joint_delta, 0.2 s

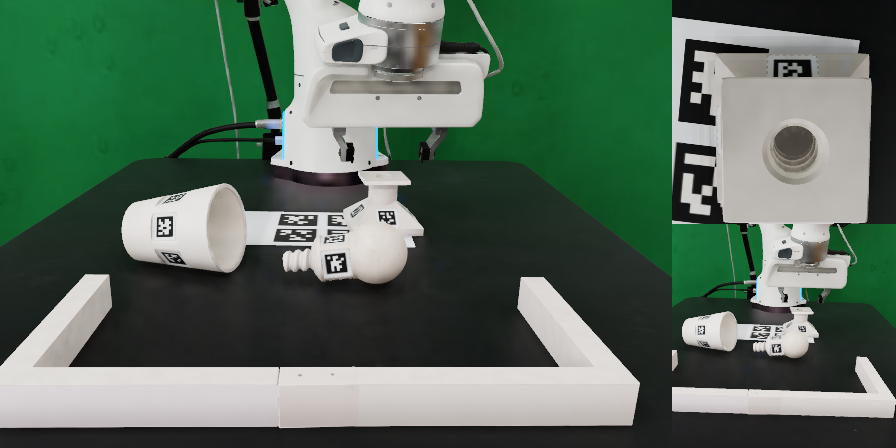R joints -22 -3 35 -168 6 151 46, 271 59 95, -26 -2 -97, -8 100 0, 79. Camera 989 -35 231, -95 5 -30, 4 100 2

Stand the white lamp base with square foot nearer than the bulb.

R489540494498448536534501
